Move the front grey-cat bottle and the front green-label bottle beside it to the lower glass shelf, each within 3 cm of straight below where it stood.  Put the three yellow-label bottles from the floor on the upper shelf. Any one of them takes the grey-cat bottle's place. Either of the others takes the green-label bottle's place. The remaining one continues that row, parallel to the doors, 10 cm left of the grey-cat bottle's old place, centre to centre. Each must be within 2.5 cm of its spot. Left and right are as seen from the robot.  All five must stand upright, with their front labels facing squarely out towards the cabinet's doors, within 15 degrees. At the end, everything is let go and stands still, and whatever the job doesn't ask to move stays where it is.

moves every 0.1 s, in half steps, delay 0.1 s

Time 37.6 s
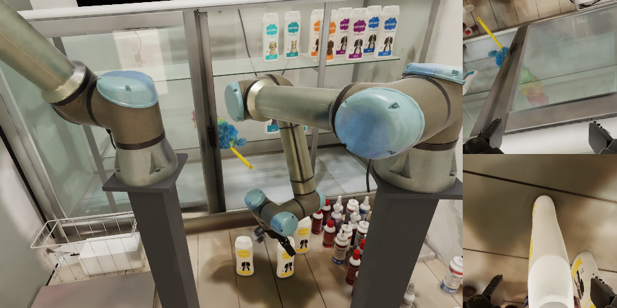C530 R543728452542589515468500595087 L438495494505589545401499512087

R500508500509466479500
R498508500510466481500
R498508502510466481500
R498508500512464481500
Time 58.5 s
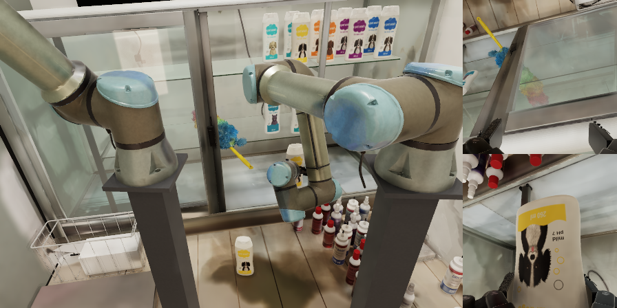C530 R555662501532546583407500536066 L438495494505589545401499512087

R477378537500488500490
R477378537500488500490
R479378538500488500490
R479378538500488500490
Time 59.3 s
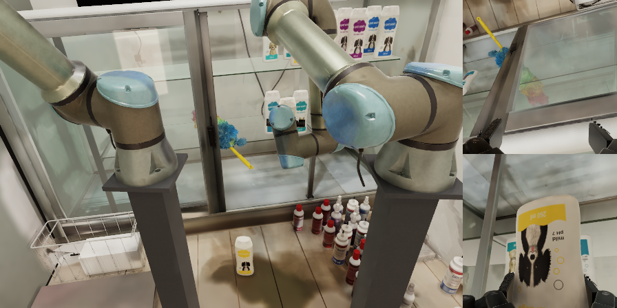C530 R547618514518546587402500521066 L438495494505589545401499512087

R477378535500490500490
R477378535500490500490
R479378536502494500490
R481378538
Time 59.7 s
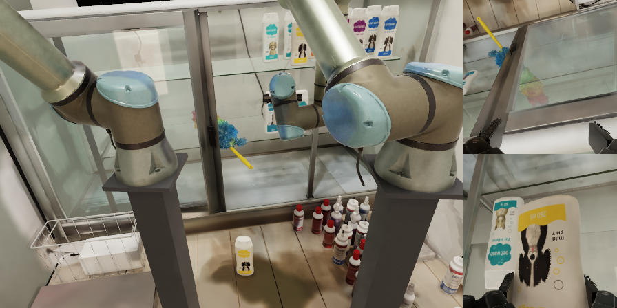C530 R543596521513546588401500514066 L438495494505589545401499512087

R479378538500504500490
R479376538500508500490
R479376536500516500490
R481376538502518500490
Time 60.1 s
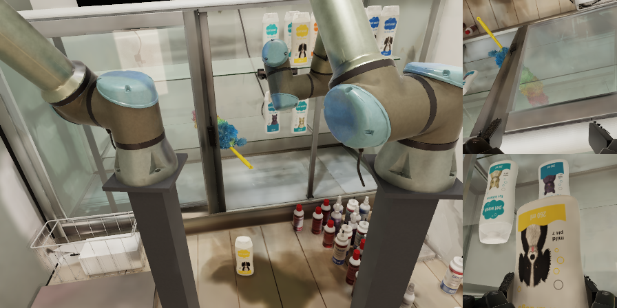C530 R539574527515546587401500517066 L438495494505589545401499512087

R481380536502520500490
R481382536502520500490
R484406528500516500490
R487426523500512500490
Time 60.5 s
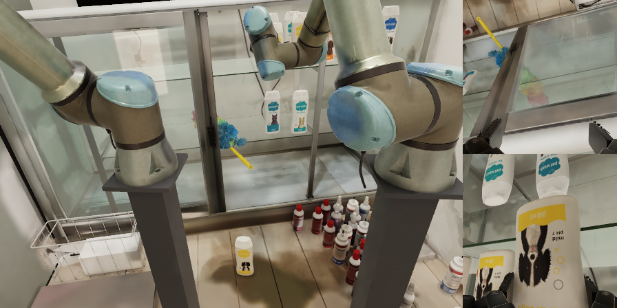C530 R536553534526545585404500529066 L438495494505589545401499512087

R493464509
R496482503
hold
hold
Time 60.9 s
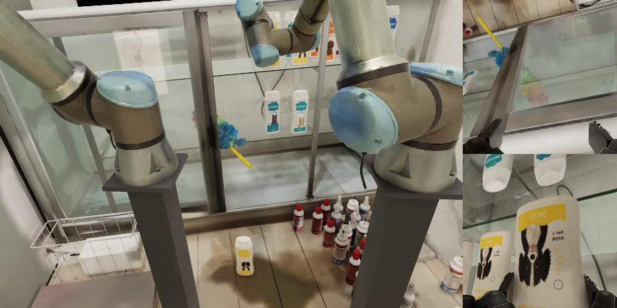C530 R535547536530545584406501533066 L438495494505589545401499512087

R511502542
R539510620
R555514652
R540512600
R512506530
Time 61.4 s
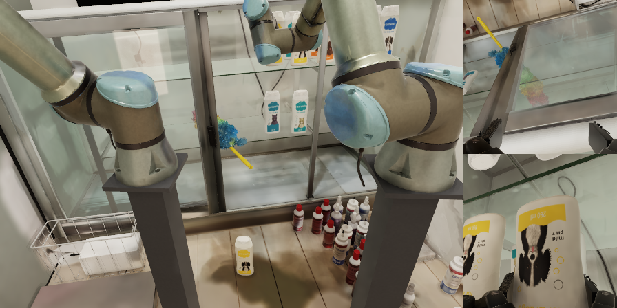C530 R541548554529545584406500533066 L438495494505589545401499512087

hold
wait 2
R500508500
R500514500
R500514500
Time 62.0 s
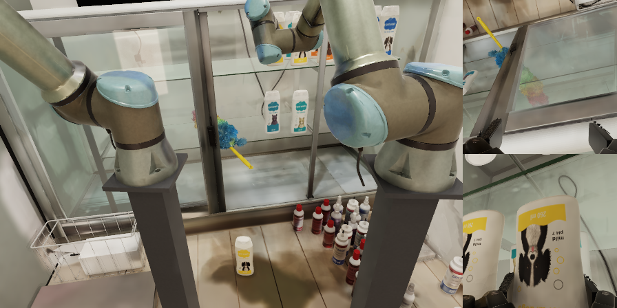C530 R542549556529545584406500533066 L438495494505589545401499512087

R500510500
R500504500500498500514
R500502500500498500512
R500500500500500500512
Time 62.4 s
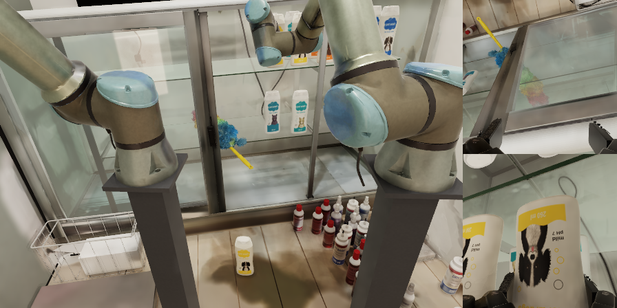C530 R541550556529545584405500532071 L438495494505589545401499512087

hold
R496488483
R490480468
R484468450
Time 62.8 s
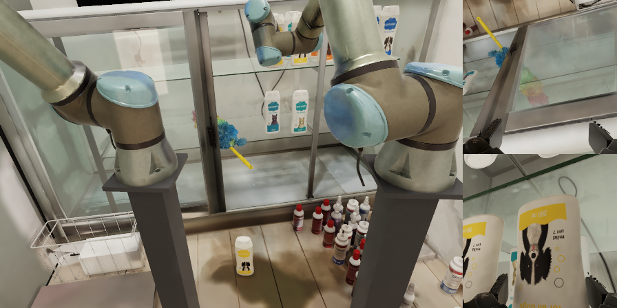C530 R541549555529545584405501533078 L438495494505589545401499512087

R481464445
R479460441
R479460441
R484466450
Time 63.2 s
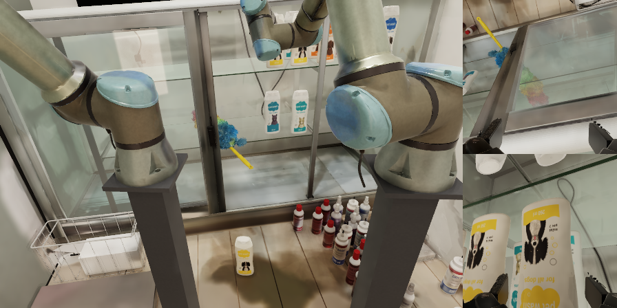C530 R538543545529545584405501533078 L438495494505589545401499512087

R485472458
R493484477
R497494490
hold
